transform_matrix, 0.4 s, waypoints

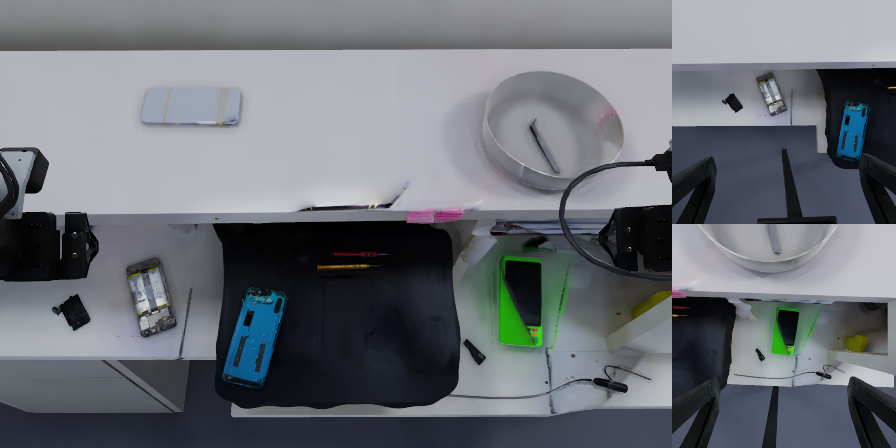R 291 -334 317, 49 2 -87, 6 -100 1, 90. L 275 353 314, 45 -2 -89, 1 -100 3, 98. Camera 5 42 856, 49 -3 -87, -1 -100 3
right matrix: 0.872 0.055 0.486 0.291 0.053 -0.998 0.019 -0.334 0.486 0.009 -0.874 0.317; gripper: 0.090
left matrix: 0.894 0.013 0.447 0.275 0.025 -0.999 -0.021 0.353 0.447 0.030 -0.894 0.314; gripper: 0.098

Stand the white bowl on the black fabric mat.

right matrix: 0.771 0.162 0.616 0.389 0.209 -0.978 -0.003 -0.244 0.602 0.131 -0.787 0.312; gripper: 0.060
